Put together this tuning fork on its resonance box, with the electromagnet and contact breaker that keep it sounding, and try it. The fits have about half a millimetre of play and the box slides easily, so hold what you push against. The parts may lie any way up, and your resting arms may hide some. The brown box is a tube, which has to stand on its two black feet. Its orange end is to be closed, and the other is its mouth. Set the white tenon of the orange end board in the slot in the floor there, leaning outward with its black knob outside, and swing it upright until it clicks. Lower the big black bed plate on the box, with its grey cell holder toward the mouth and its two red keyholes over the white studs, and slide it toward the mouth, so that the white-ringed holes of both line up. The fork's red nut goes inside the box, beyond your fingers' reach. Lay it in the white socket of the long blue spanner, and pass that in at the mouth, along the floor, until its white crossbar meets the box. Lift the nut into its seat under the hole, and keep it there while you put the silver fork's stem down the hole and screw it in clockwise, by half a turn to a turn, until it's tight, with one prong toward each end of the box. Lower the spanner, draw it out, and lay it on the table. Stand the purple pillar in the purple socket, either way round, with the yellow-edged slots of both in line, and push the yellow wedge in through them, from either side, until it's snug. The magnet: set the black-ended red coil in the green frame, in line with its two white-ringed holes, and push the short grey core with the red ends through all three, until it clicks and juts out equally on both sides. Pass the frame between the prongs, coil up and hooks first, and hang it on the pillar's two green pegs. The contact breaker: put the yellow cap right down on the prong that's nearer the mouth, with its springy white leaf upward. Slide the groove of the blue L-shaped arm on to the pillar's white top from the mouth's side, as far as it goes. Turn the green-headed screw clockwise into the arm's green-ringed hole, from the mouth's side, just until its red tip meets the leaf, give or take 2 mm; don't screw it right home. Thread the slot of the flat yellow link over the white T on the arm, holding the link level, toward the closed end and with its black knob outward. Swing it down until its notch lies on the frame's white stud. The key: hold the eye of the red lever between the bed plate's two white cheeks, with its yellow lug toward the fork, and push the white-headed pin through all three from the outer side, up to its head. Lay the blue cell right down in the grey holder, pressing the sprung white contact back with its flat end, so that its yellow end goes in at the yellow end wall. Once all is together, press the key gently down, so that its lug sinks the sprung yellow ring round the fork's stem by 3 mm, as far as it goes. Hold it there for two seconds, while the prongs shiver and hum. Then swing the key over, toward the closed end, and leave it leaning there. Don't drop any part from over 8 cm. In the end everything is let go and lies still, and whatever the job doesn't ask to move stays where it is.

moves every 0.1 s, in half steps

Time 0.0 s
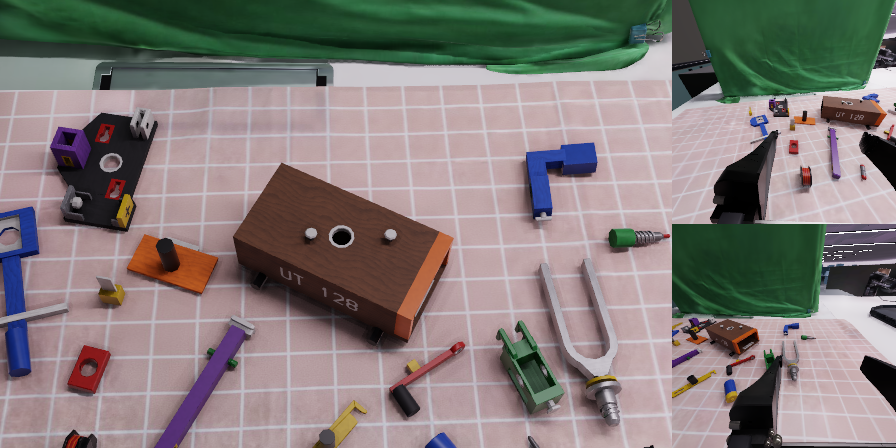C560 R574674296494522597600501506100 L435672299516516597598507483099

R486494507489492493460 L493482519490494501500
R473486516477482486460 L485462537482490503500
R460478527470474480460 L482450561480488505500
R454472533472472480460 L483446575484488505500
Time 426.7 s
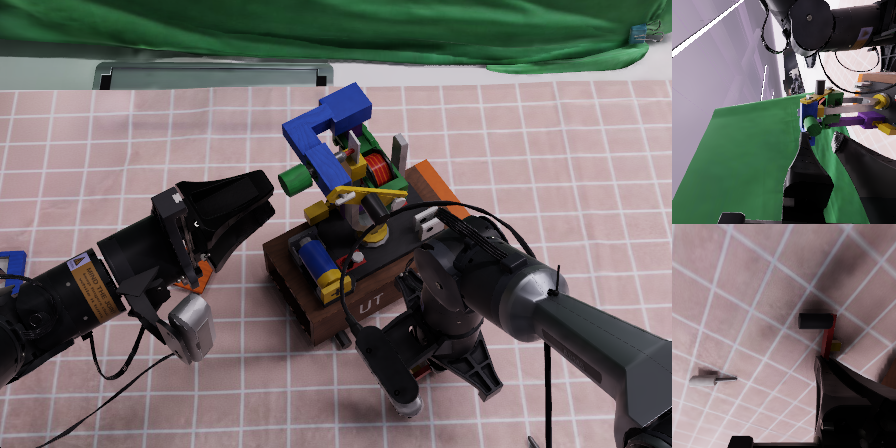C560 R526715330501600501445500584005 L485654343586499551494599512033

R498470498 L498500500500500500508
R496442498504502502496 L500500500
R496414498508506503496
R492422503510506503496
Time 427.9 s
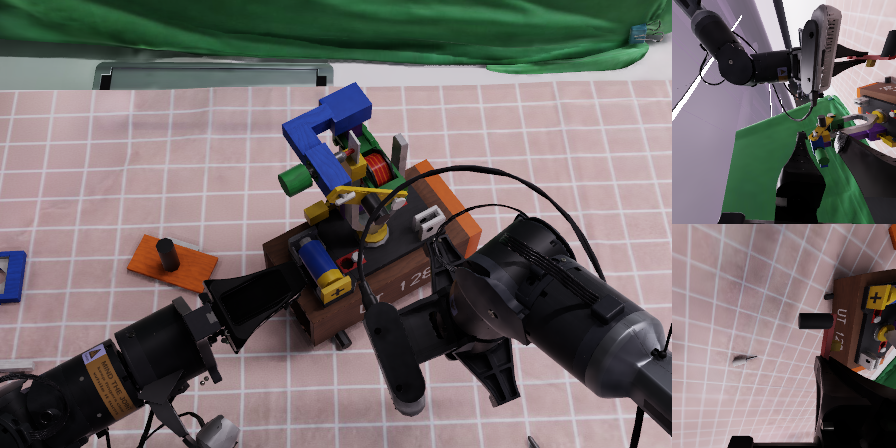C560 R525684325493597524464475590005 L493653321588498547484592534038

R491418487526518520496 L534524437522506520500
R491422487524514520496 L532530446519506519500
R491430487520512521496 L529532456517504517500
R491440489517510519496 L525532464513504513500
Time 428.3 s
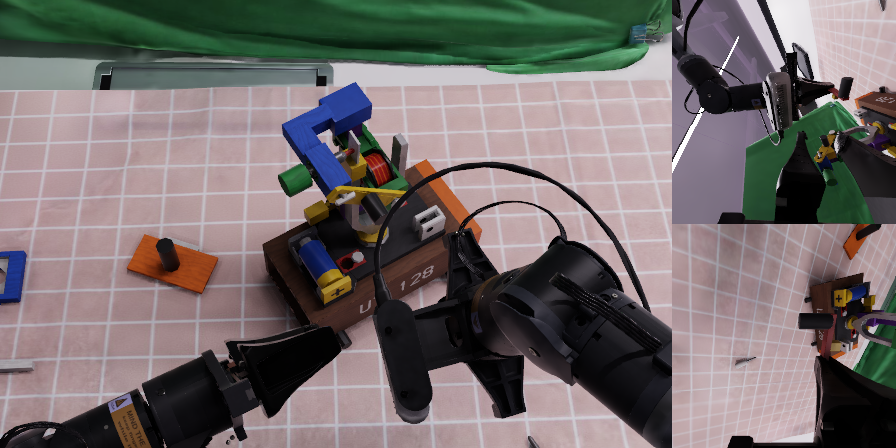C560 R525674322486593535475463589005 L498657311590501543478586546038

R491448491515508517496 L520528472511502511500
R491454493515508513496 L516524479509502509500
R494464496511506509496 L511520489505500508500
R494468496513506511496 L506518498500498506500
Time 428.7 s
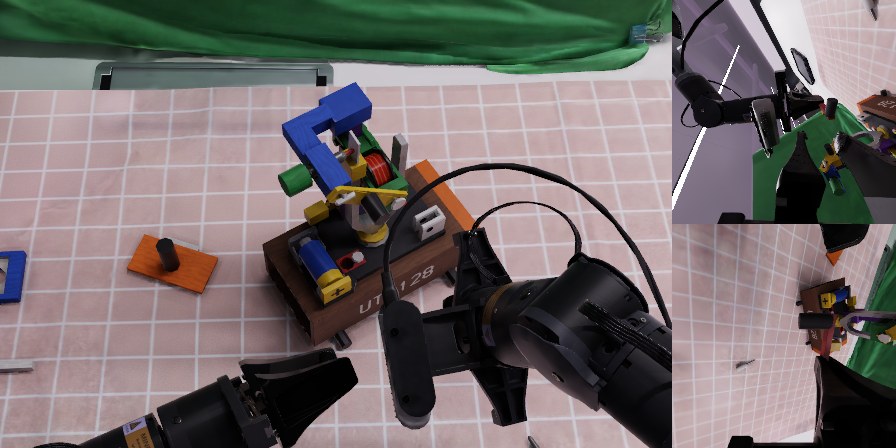C560 R524669321483590540480457588005 L501659307591501541476583551038

R494470496513504515496 L502516502
R492468495513506517496 L500514504
R490466497513506517496 L500514504
R490466495513506517496 L500514504
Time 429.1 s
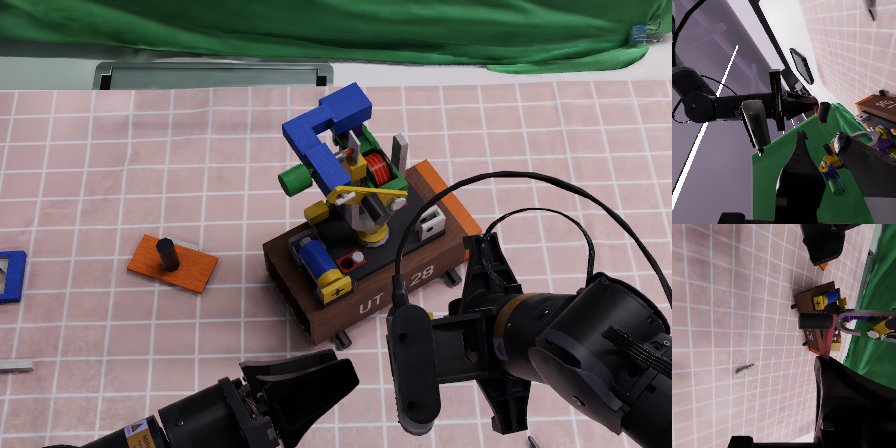C560 R524667320478587544486453587005 L501660307591502541475582551038

R492468495513506517496 L500512504
R492472499511504511496 L500508502
R492478501509502507496
R494480502506500506496
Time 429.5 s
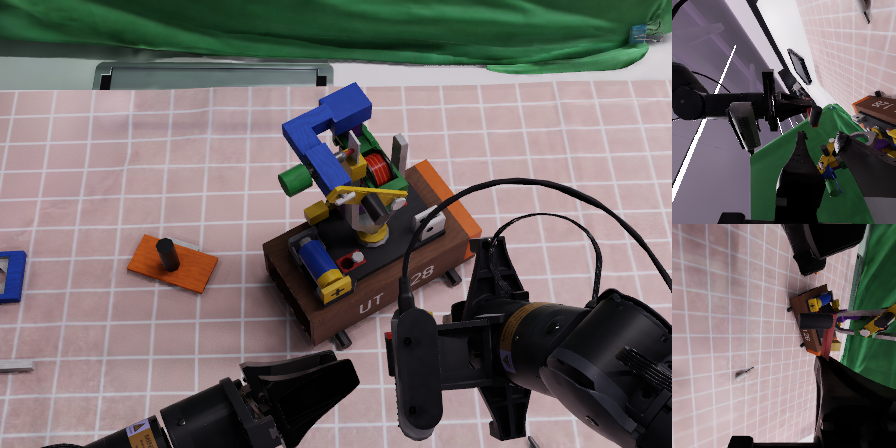C560 R523665319476585547490450586005 L501661307591504542474583550038

R494482502506500506496
R494482502506500506496
R494482502506500506496
R496486500504500504496
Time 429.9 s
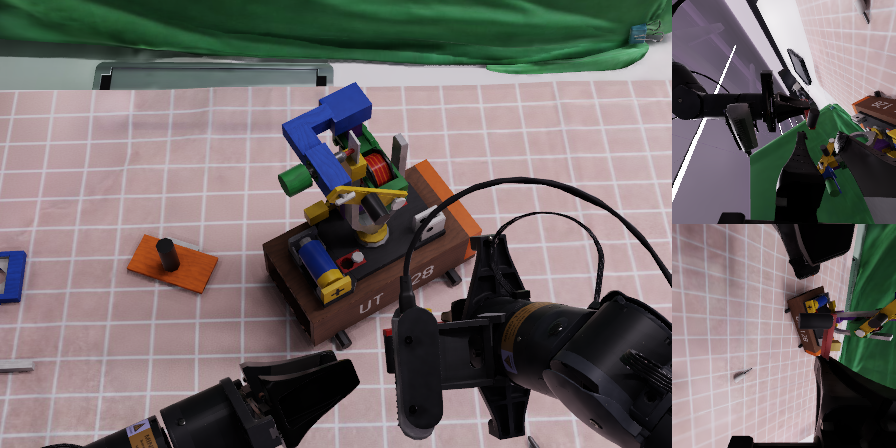C560 R523664319475584548490448585005 L501661307591504542474583550038

R498490500
R498494500
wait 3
L512500503
L523500508
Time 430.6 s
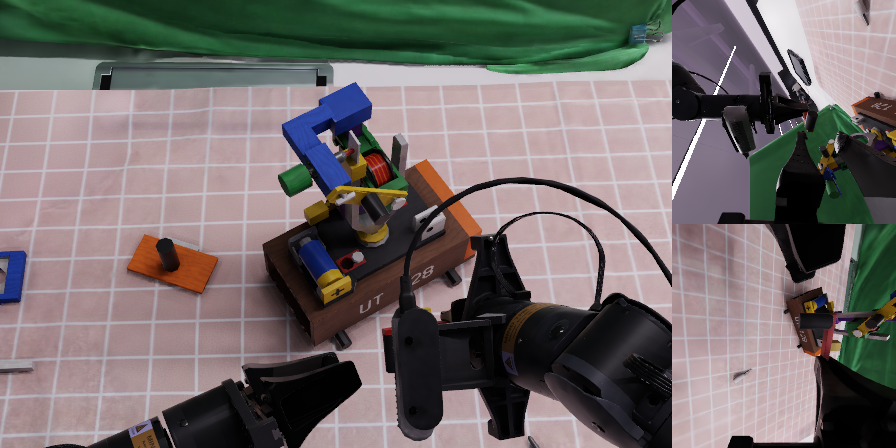C560 R523663319474583549491448585005 L502662307591504541473583549038

L531498514500502498500
L534492520
L523490514
L521488511
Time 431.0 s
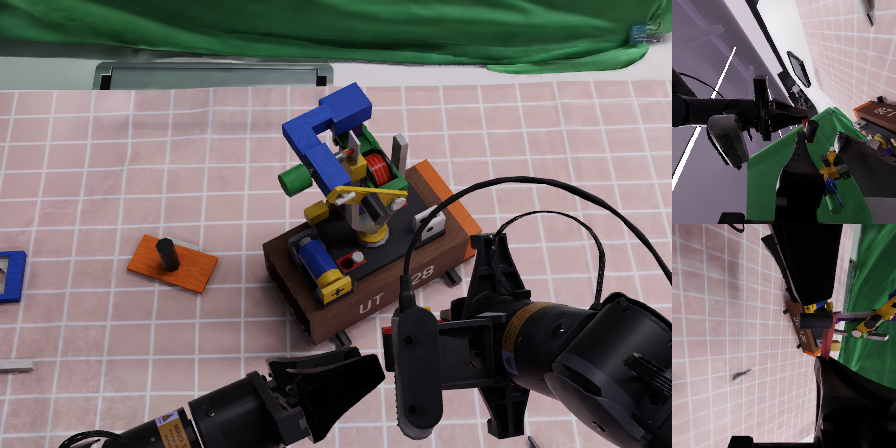C560 R522663319474583549491447585005 L506663309591505541474583549038

L521488511
L521488513
L521490514
L517490513
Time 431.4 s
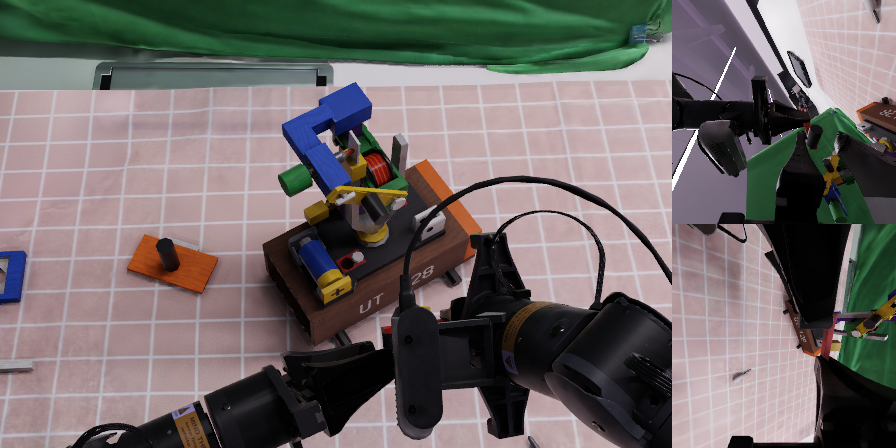C560 R522663319474583549491447585005 L509663310591505541474583549038

L517490511
L517490511
L517490511
L513488509
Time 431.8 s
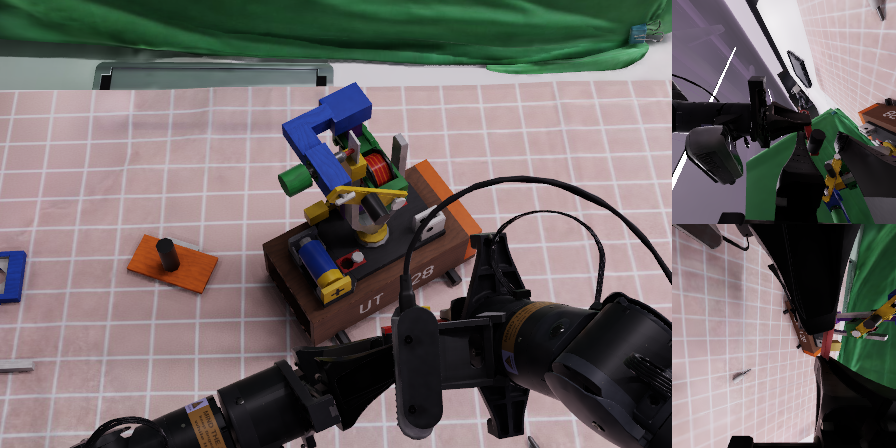C560 R522663319474583549491447585005 L511663311591505541474583549038

L506488506
L504488504
L504490504
L504490504
L502488504
L502490504
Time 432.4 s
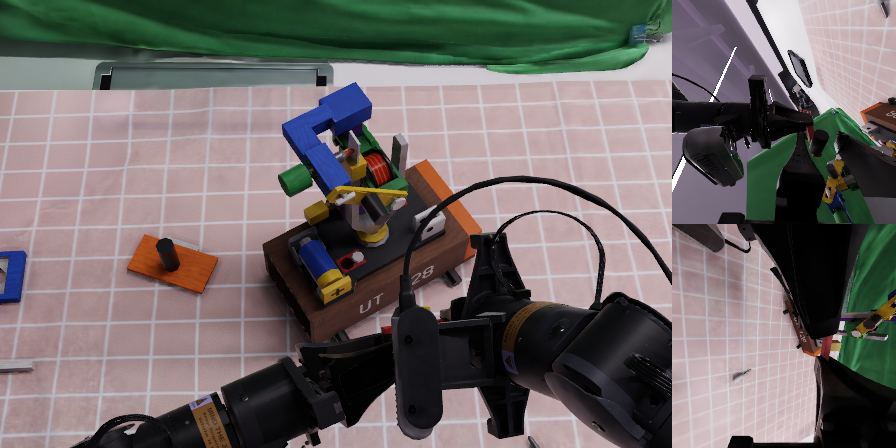C560 R522663319474583549491447585005 L512662311591504541474583549038

L500494502
hold
hold
hold
L500498500500500500462
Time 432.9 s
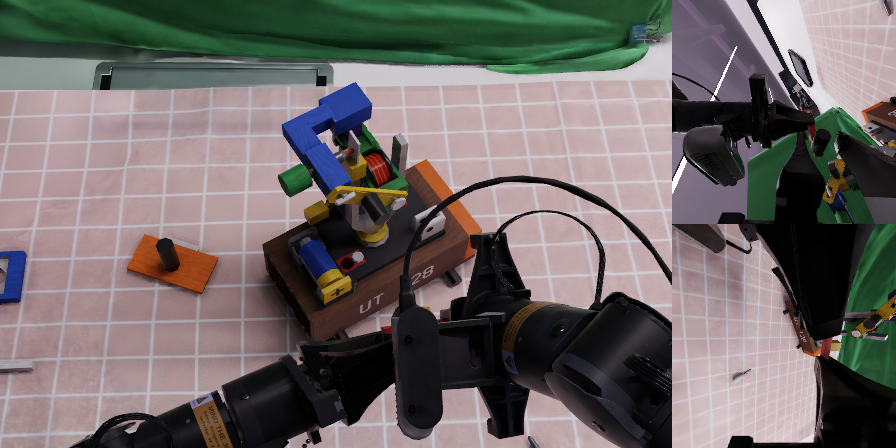C560 R522663319474583549491447585005 L512662312591504541474583550031

L500498500500500500462
L500498500500500500477
L500502500500500500487
L500502500500500500487
L500500500500500500487
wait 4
R500500500500500500535
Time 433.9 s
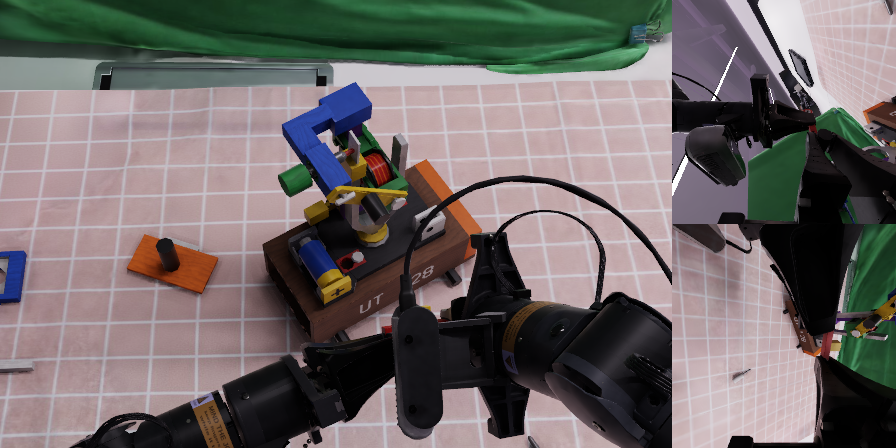C560 R523663319474583549491447584010 L512661311591504541475583550015

R500502500500500500535
R500502500500500500525
R500502500500500500505
hold
